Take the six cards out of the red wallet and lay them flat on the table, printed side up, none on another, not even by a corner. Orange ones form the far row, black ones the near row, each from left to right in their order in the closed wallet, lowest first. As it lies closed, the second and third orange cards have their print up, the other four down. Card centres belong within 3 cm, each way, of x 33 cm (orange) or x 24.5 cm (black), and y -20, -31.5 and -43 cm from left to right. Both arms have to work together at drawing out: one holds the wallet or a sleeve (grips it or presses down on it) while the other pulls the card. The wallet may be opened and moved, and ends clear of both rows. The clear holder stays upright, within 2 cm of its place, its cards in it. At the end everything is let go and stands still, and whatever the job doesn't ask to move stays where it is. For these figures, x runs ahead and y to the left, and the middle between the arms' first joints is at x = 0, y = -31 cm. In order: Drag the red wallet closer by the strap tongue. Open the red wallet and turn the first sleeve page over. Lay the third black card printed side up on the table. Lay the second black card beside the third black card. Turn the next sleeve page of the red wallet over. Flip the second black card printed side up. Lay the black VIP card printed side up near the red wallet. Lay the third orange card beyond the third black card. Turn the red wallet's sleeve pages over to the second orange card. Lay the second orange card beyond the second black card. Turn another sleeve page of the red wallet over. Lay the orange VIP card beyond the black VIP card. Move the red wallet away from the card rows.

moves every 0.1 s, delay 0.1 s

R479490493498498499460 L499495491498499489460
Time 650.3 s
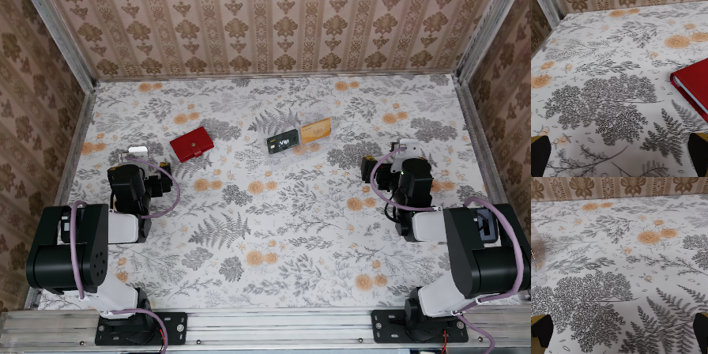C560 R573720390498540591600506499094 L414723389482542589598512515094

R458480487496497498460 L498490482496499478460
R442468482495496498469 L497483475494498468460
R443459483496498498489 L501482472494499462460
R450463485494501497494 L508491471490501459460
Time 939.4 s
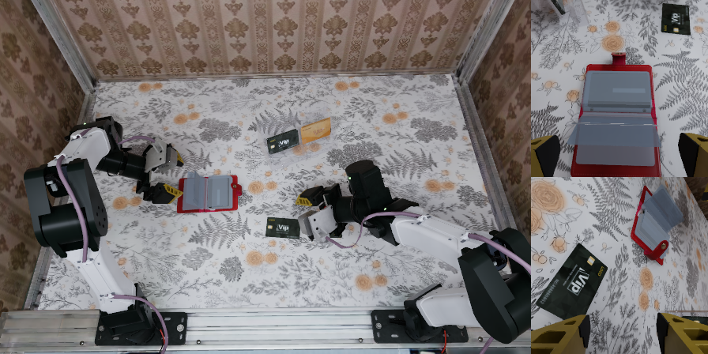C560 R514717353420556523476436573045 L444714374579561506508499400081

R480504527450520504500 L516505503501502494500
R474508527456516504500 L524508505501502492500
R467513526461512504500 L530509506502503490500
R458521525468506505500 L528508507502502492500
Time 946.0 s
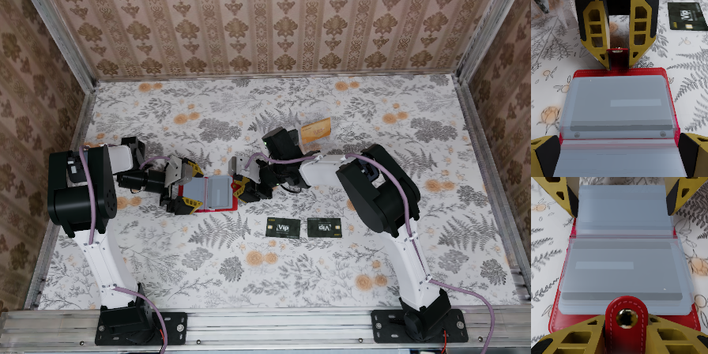C560 R474735376417556497497501600021 L453731375588548505505502400081

L496503496496500499500
L496503497496500499500
L496503497496500499500
L496503497497500499500
L496504497497500499500
L496504497497500499500
L496504497497500499500
L496504497497500499500
L496504497497500499500
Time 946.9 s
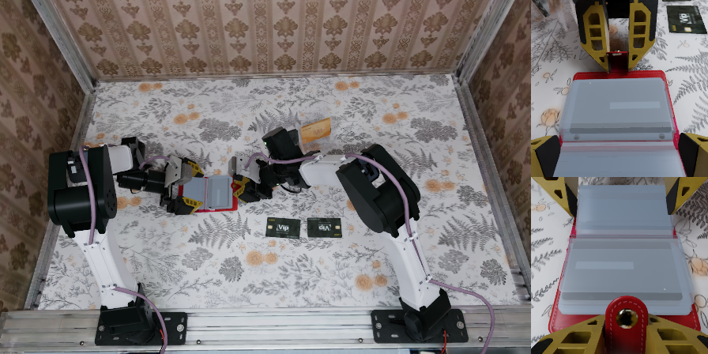C560 R474735376417556497497501600021 L453731375588547505505501400081

L496503497497500500500
L497501499
hold
hold
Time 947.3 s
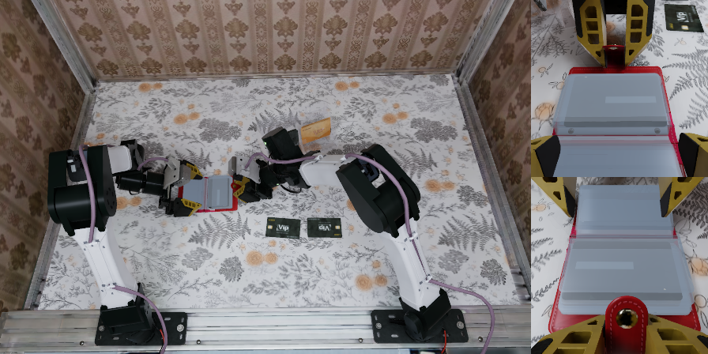C560 R474735376417556497497501600021 L452732374589546504505499400081

hold
hold
L501502501499500500513
L503504501499500500513
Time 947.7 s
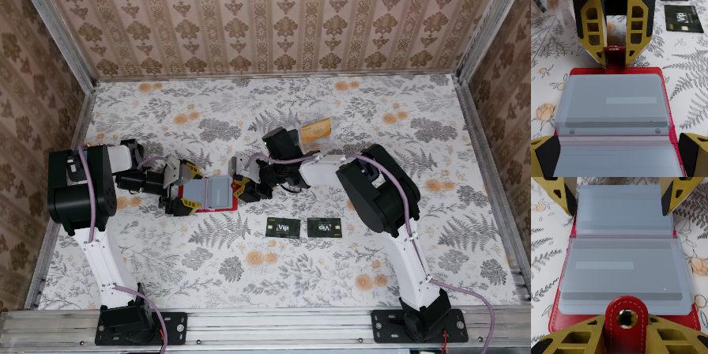C560 R474735376417556497497501600021 L452731375589546504505499400084

L505506501499500500508
L506506502
L507506502
L508507503
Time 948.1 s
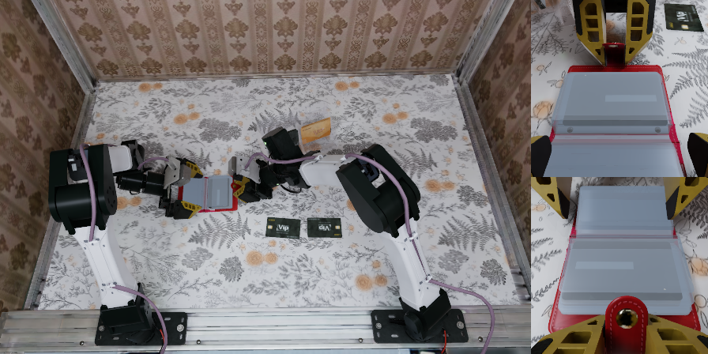C560 R474735376417556497497501600021 L452732374589546503505498400093

L509507502
L509508501
L508507500
L507507499
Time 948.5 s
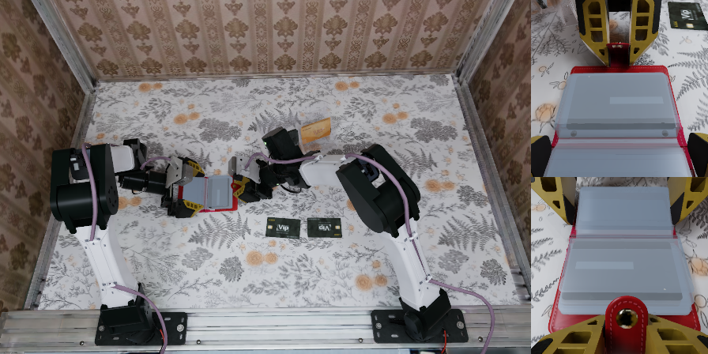C560 R474735376417556497497501600021 L454733376589546504505499400093

L506506498
L505505498
L505505497
L505505497
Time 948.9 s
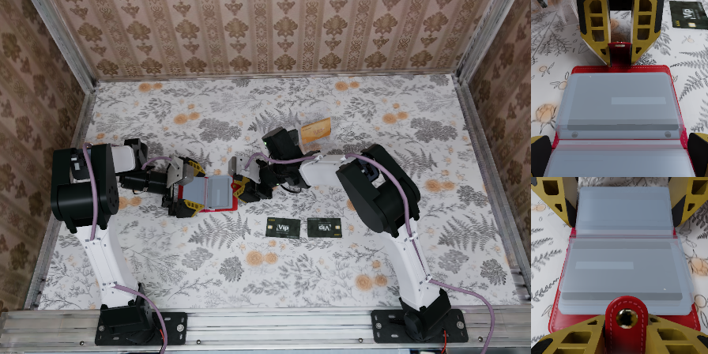C560 R474735376417556497497501600021 L454733376588546504505499400093

L505505497
L505505497
L505505497
L505504498
L504502499
L502501499
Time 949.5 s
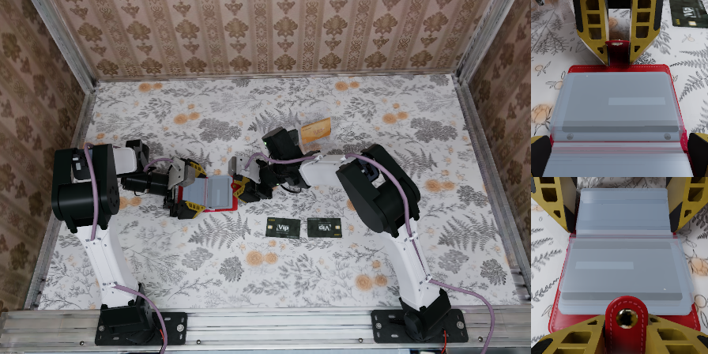C560 R474735376417556497497501600021 L455735375588546504505499400094

hold
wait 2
L504501499
L507501499
L506501499
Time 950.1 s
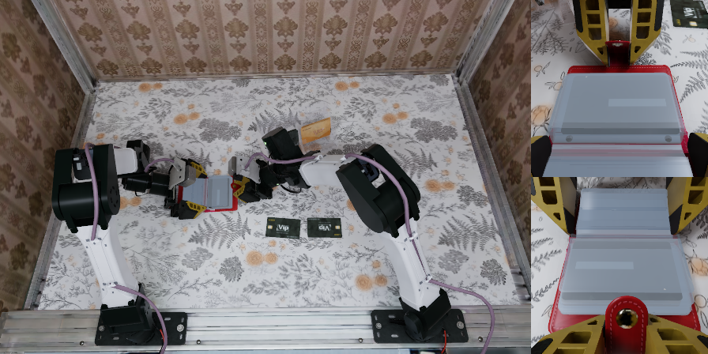C560 R474735376417556497497501600021 L455735375589546504505499400094

L507500499
L507499499
L506498499
L505498499
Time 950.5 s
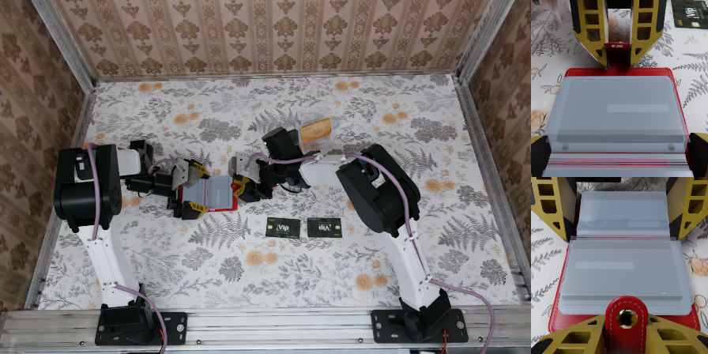C560 R474735376417556497497501600021 L457736375589546504505499400094

L504497499
L503497499
L503497499
L503497499
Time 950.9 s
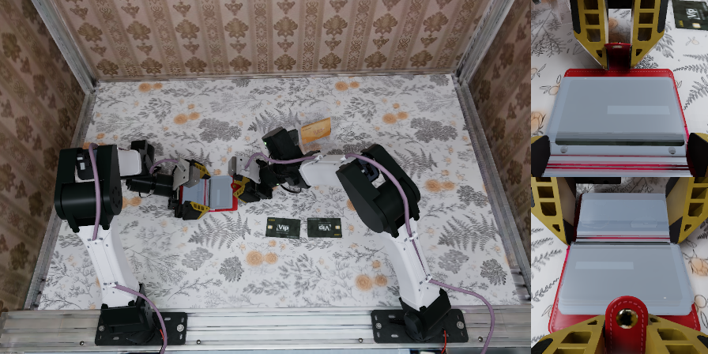C560 R474735376417556497497501600021 L457736375589546504506498400094

L503497499
L503497499
L503497499
L503497499
L502497499
L502497499
L502497499
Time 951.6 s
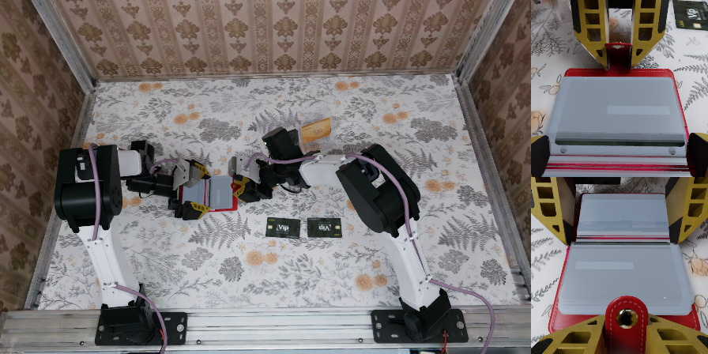C560 R474735376417556497497501600021 L457736375589546504506498400094

L502497499
L502497499
L503495499
L503494499502502501500
L503494499
L502495499
L499497499
L498498499
